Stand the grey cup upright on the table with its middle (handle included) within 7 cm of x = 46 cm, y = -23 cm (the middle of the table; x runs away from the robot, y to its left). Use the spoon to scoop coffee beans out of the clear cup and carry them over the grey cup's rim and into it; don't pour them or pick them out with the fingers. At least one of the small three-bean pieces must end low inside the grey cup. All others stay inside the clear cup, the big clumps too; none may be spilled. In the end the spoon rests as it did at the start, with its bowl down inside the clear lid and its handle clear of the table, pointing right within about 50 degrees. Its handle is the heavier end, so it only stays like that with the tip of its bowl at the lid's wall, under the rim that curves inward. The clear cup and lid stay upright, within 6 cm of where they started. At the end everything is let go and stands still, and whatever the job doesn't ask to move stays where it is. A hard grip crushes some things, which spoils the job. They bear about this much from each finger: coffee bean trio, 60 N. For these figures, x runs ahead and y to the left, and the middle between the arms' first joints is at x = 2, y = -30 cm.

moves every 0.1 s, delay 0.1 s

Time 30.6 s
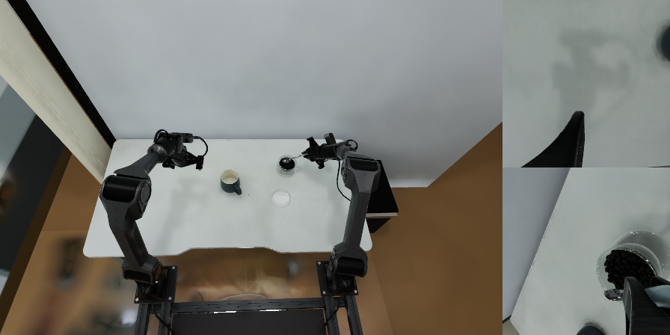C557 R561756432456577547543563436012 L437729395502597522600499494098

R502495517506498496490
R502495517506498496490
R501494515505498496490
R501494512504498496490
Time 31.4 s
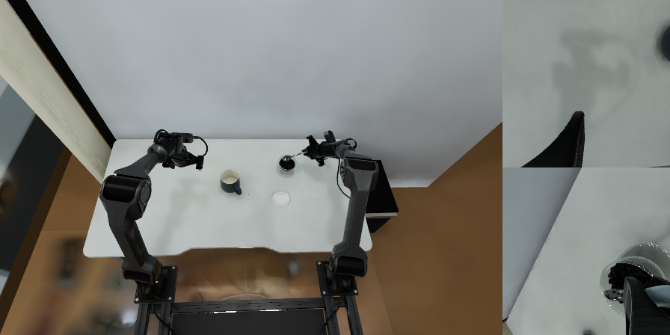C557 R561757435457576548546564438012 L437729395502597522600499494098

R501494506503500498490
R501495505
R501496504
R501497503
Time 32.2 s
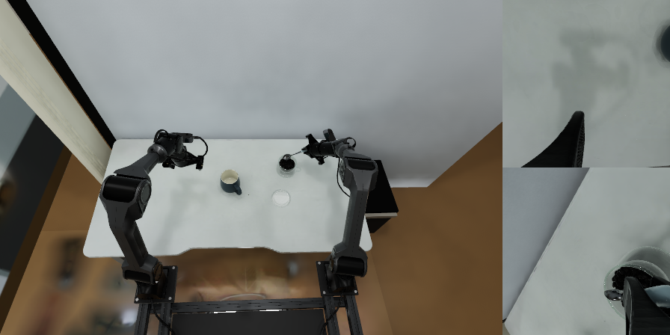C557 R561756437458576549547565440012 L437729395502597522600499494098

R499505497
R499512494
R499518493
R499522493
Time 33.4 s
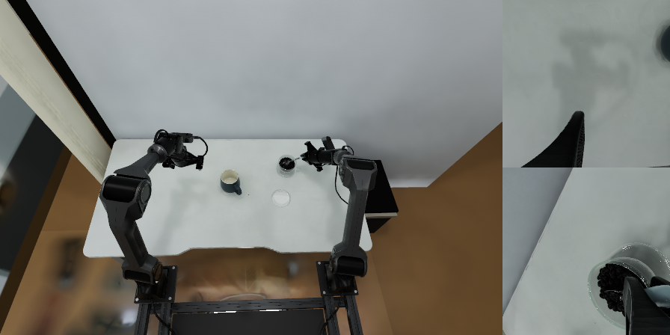C557 R560763432457575551546567441012 L437729395502597522600499494098

R499505484498500504490
R498504484498500503490
R498504484497501503490
R498504484497502503490
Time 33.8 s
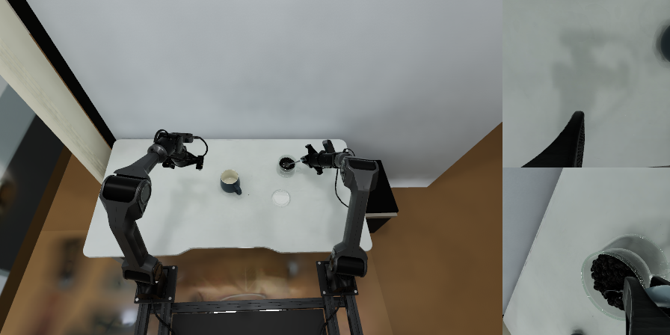C557 R560764428455574550545567441012 L437729395502597522600499494098

R500505486491505504490
R502505489486508505490
R503505492481511506490
R502504494478511505490
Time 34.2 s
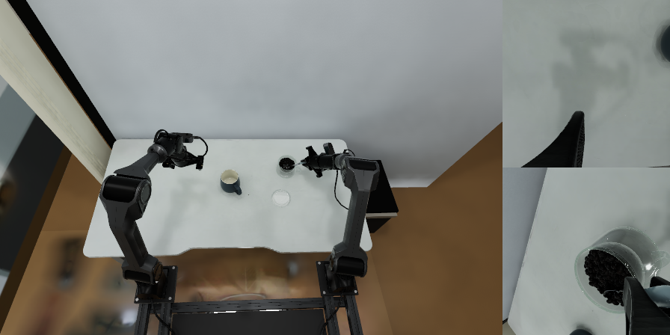C557 R561765426456577546538563432012 L437729395502597522600499494098

R501503495477511505490
R501504494476511506490
R501508494477511508490
R502509494479511510490
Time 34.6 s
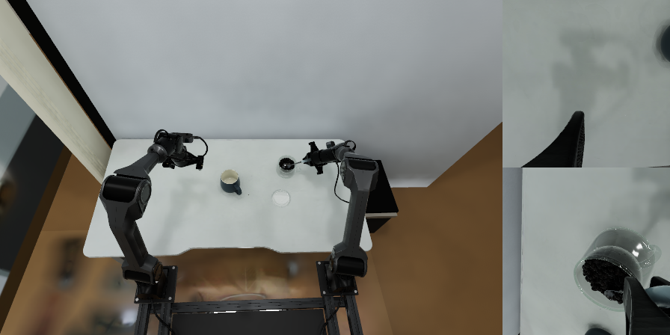C557 R562763427458584533524546414012 L437729395502597522600499494098

R503508495483510512490
R506507496485510513490
R508504497489510514490
R508502498492510514490
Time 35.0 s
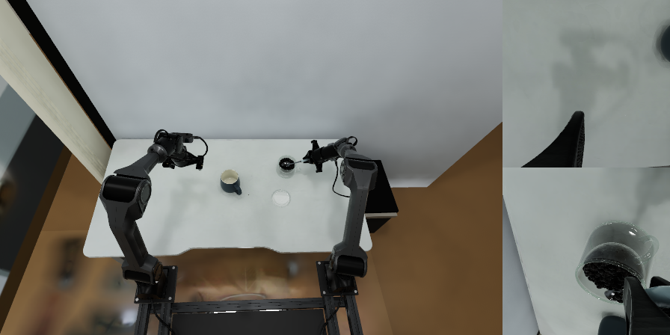C557 R563764428452583526512536407012 L437729395502597522600499494098

R506499498495509513490
R504496500497508513490
R502498499497505509490
R500501497498502506490
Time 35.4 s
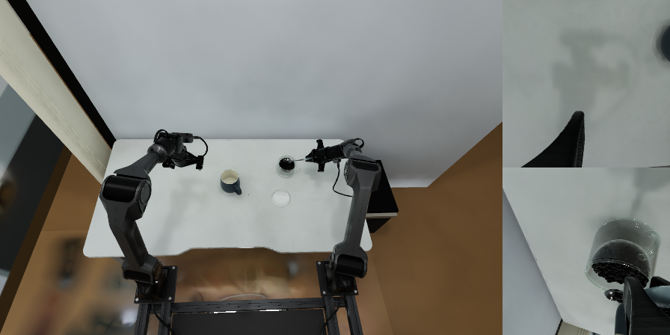C557 R565762429444578529498533406012 L437729395502597522600499494098

R499504496498501503490
R499504496498501503490
R500505495497501502490
R500505495497500502490
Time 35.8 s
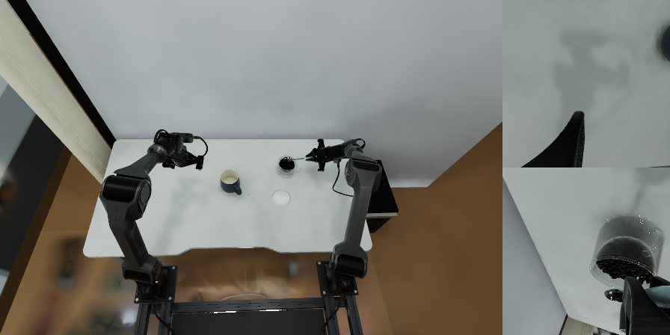C557 R565762429443577529497534406012 L437729395502597522600499494098

R500505495497500502490
R500504496
R500502498
hold
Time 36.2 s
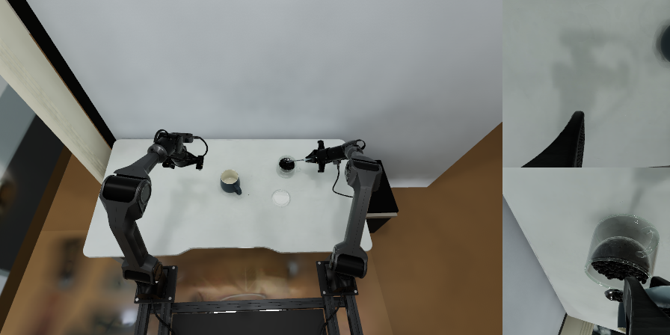C557 R565763428442577528496531405012 L437729395502597522600499494098

hold
hold
R491494497498500500490
R481488495495500501490
R470486492494498501490
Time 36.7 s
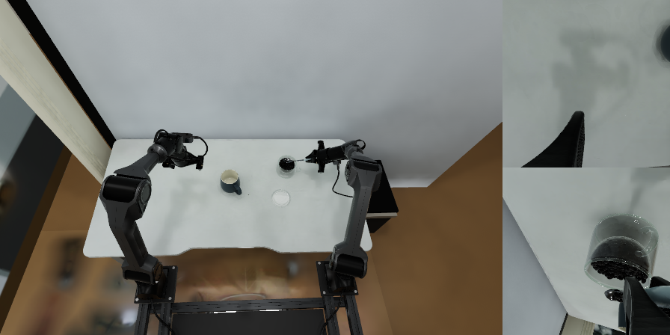C557 R564762427442577527495529404012 L437729395502597522600499494098

R461486490495497501490
R456490488497495500490
R454495487499495499490
R468497492500497499490
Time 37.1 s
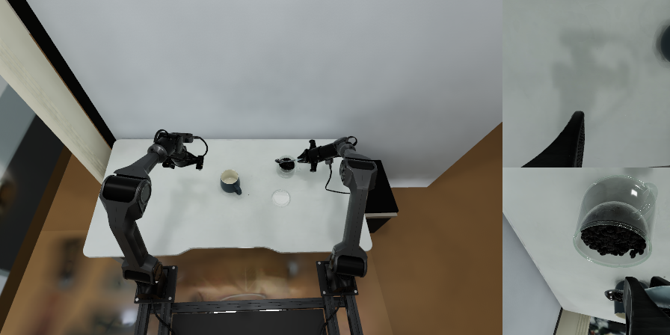C557 R551759423440578519499523403012 L437729395502597522600499494098

R469497494501498499490
R466497495501498499490
R473497497
R468496495502498500490
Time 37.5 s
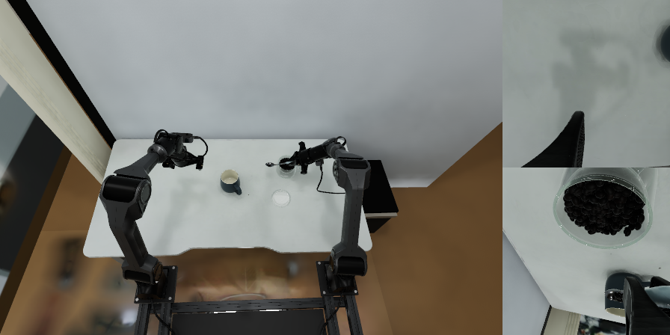C557 R541760421440578517503523403012 L437729395502597522600499494098

R464496493502498500490
R472496495
R469497495502498499490
R464497494502497499490
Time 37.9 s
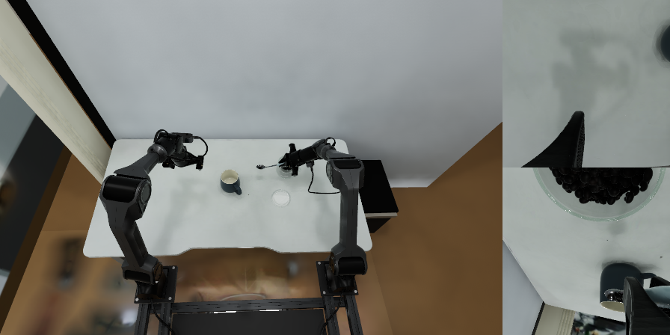C557 R531760418439578515506523403012 L437729395502597522600499494098

R472497496
R468496494501498500490
R463496493501497500490
R471496495
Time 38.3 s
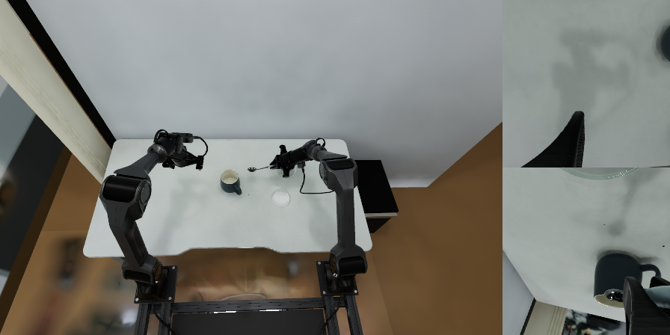C557 R522760416439578513509523403012 L437729395502597522600499494098

R468496495502498500490
R463496495502498500490
R472496498
R471497498504498499490
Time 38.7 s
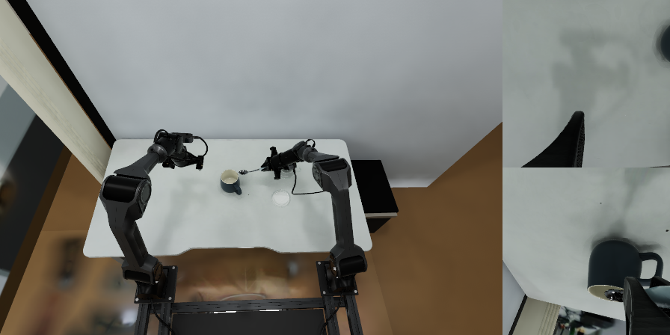C557 R510760412439578510513523404012 L437729395502597522600499494098

R469498499506496499490
R469500501510495497490
R469501501512493496490
R477500502510494489490
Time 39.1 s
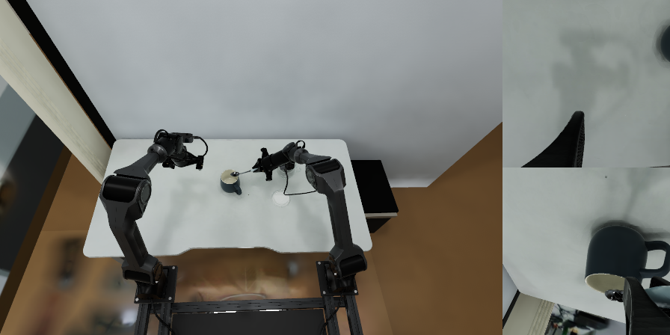C557 R501760411440579512519529406012 L437729395502597522600499494098

R484497503508497484490
R489494504507499479490
R491491504507500477490
R490488507510498478490
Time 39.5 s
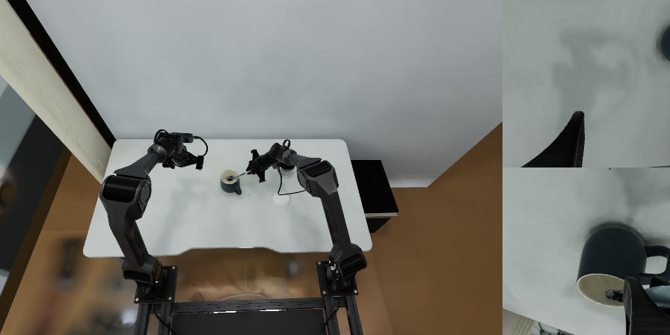C557 R497761409456589513529528408012 L437729395502597522600499494098

R490487508513496480490
R489489506515493481490
R488492504515491482490
R486492504515489482490
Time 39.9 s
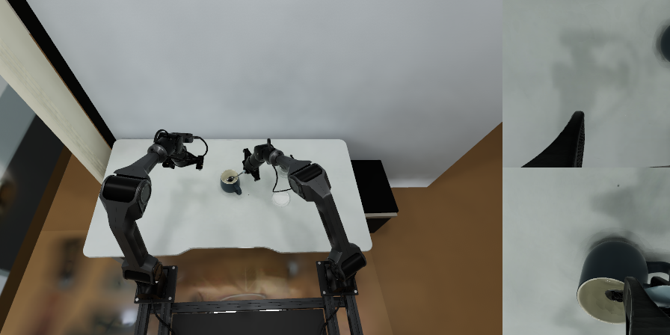C557 R494759410476594523541532415012 L437729395502597522600499494099

R485492504515488483490
R485494503514488482490
R486495502513488482490
R486495502512486484490
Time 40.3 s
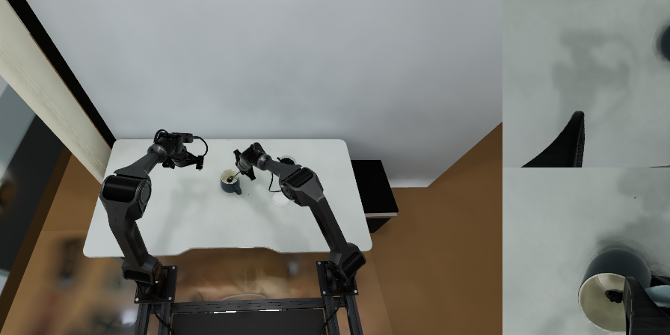C557 R490758411490593535558534426012 L437729395502597522600499494099

R487495502511485486490
R490495503509488490490
R491495503508488491490
R490495502509486491490
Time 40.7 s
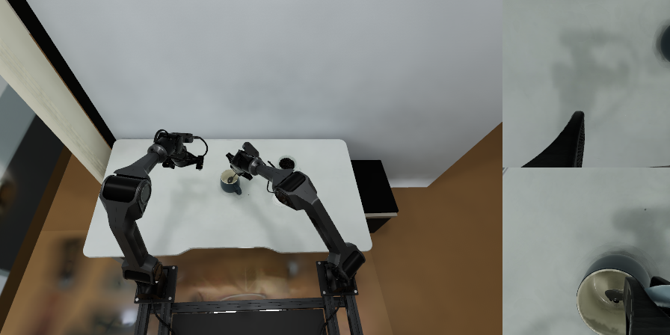C557 R487757411497591542571532437012 L437729395502597522600499494099

R490495502508487493490
R489496501507487493490
R489498500507487493490
R491499500505490495490
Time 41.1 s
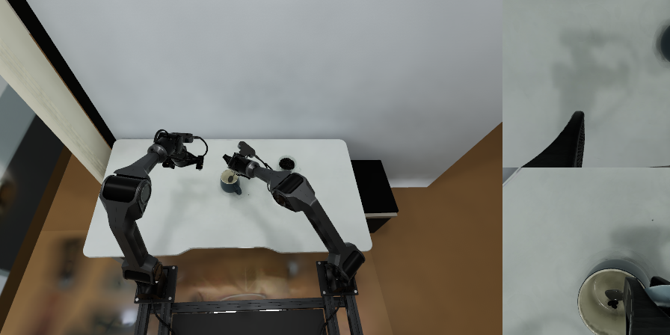C557 R485756412499588548580529448012 L437729395502597522600499494099

R492499500504493497490
R494499500503495498490
R494499500502496499490
R495499499502496500490
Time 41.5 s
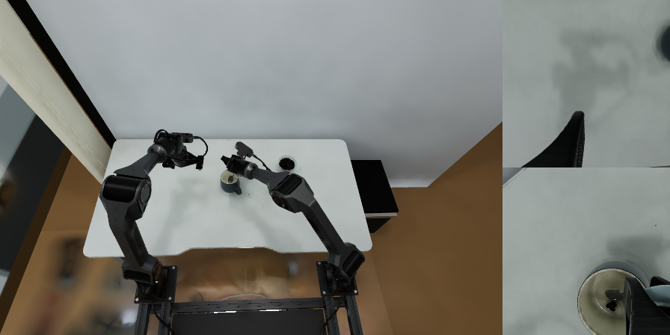C557 R485756412500587550583528452012 L437729395502597522600499494099

R495499499501497500490
R495499499501497500490
R496499500
R498499500
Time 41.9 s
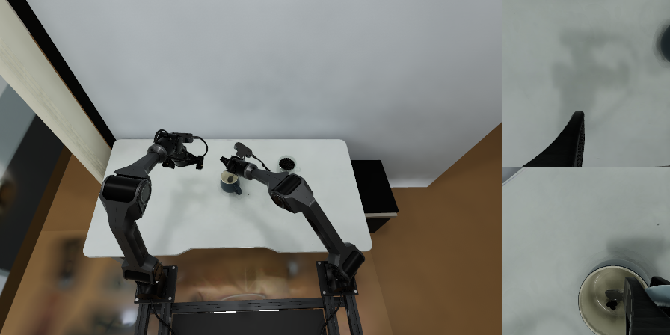C557 R484757411499586550584528454012 L437729395502597522600499494099

hold
hold
hold
hold
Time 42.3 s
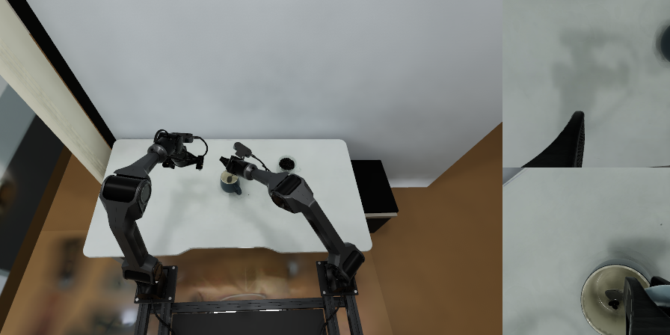C557 R483756412498586551584529454012 L437729395502597522600499494099

R506490502498503504490
R511481503496505508490
R516469505493509513490
R521462507491512517490
R527465505490513518490
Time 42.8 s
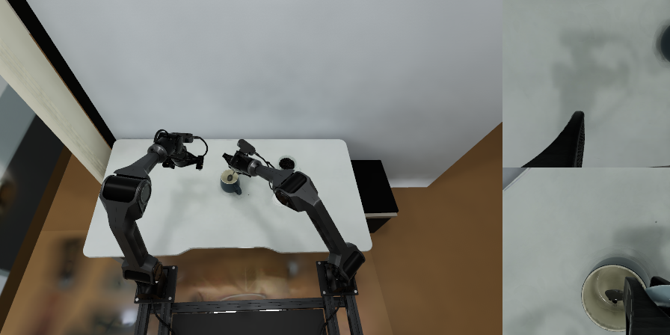C557 R487749412492589546578534447012 L437729395502597522600499494099

R532472501489513518490
R536488495490511516490
R538500492492510514490
R539508491494509513490
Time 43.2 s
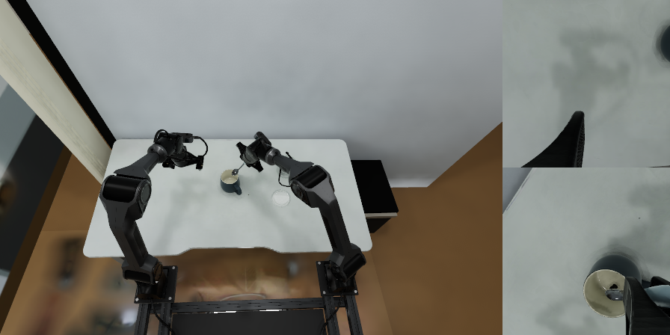C557 R499744411483591537563539433012 L437729395502597522600499494099

R526506494496506510490
R526505495497506510490
R529505494496507510490
R535507492495508511490
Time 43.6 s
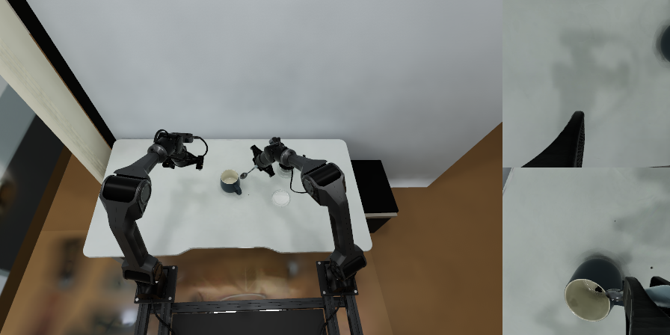C557 R509747408476592532556540427012 L437729395502597522600499494099

R529506495496507509490
R529506494496507509490
R531507493496508510490
R534509490495508511490
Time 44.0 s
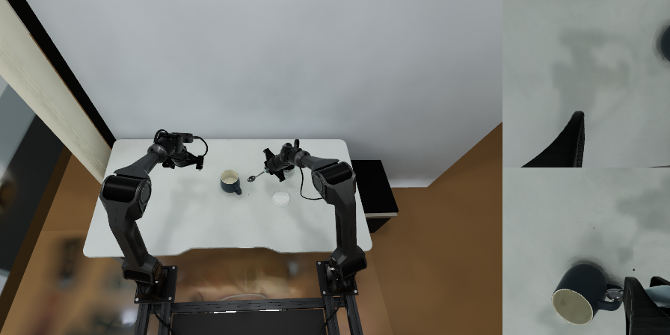C557 R520751405470591528547540421012 L437729395502597522600499494099

R527506494497507509490
R527506494497507509490
R530507492496508510490
R535510489495508512490
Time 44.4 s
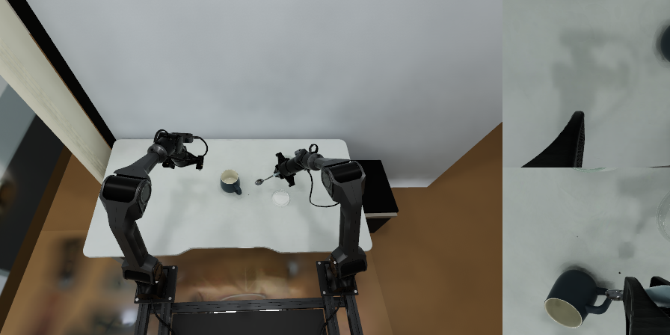C557 R530754402464589527537540416012 L437729395502597522600499494099

R526507492496506510490
R524507490495506510490
R527509487494507511490
R532513483493508513490
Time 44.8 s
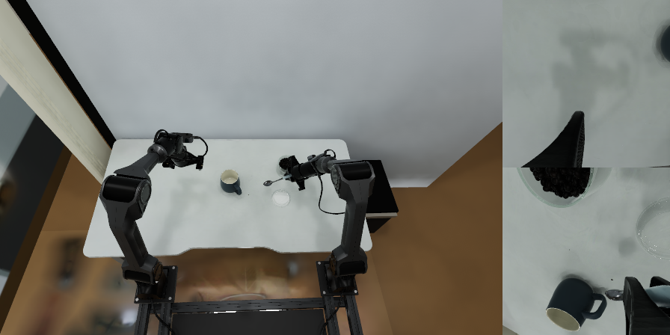C557 R541757399458587526527539412012 L437729395502597522600499494099

R523511488494506510490
R521514488495506510490
R523517487494506511490
R526520484493507512490
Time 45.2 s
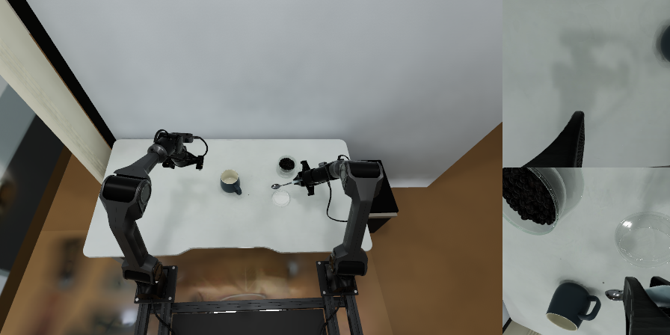C557 R549760396453585524519537409012 L437729395502597522600499494099

R520528487494507511490
R512535490495505510490
R503527494497503508490
R498524498498503506490
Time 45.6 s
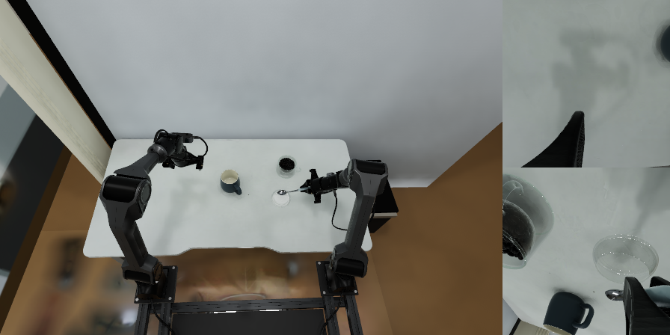C557 R557770391447582521510531406012 L437729395502597522600499494099

R496521503500503505490
R496520505500503504490
R494517505501502504490
R492514506501502503490
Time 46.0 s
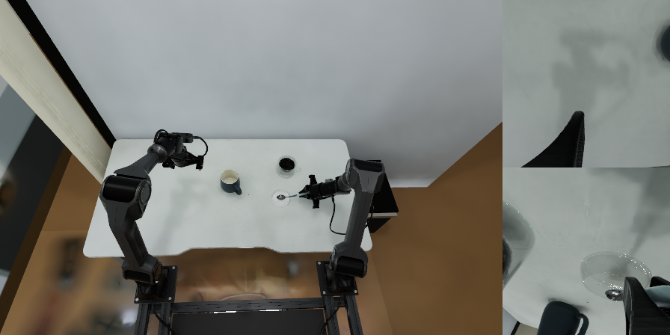C557 R556778390445581521508530405012 L437729395502597522600499494099

R492510506501502503490
R490507505501502503490
R491505505
R491505505
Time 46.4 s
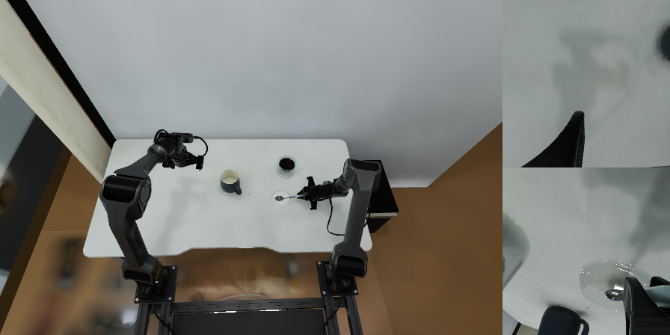C557 R555782390444580521507530405012 L437729395502597522600499494099

R490504504
R490503505
R492503505
R495502504
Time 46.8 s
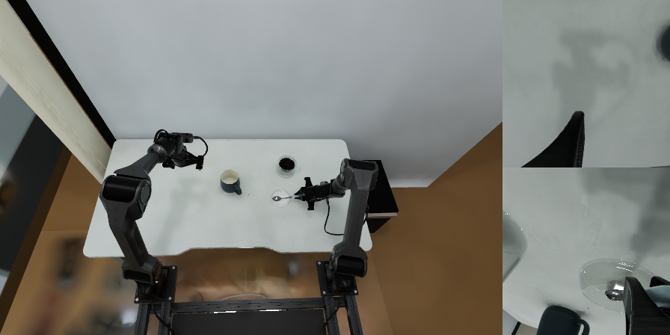C557 R551783391444580521507531405012 L437729395502597522600499494099

R497501504
R498501504
R499501504
R499501504
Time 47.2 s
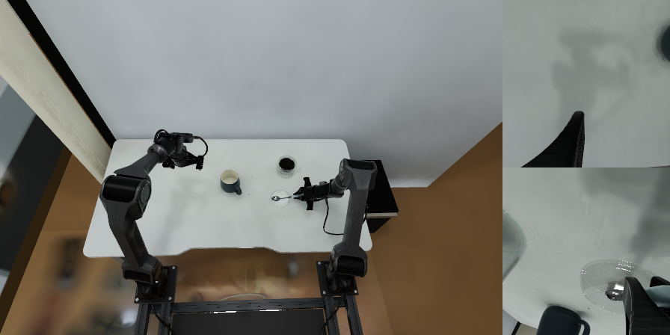C557 R551783391444580522507531405012 L437729395502597522600499494099

R499500504
R499500503
R499500502
hold
hold
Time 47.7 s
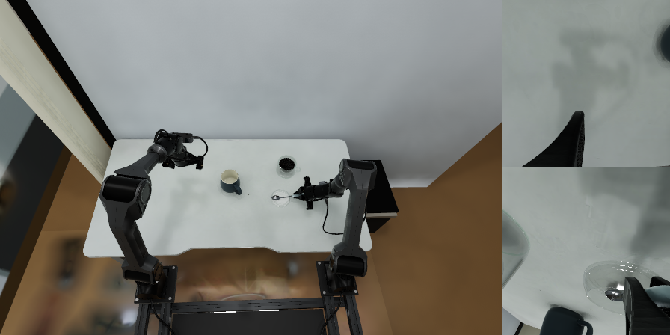C557 R551783392444579523506531405012 L437729395502597522600499494099

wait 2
R499499500500500500523
R499499500500500500523
R499500500500500500516
hold
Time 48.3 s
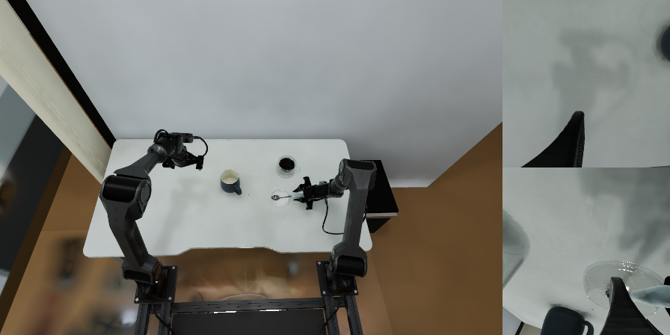C557 R551783392443579523505531405033 L437729395502597522600499494099

R500500500
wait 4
R503488495
R505477491
R507467487
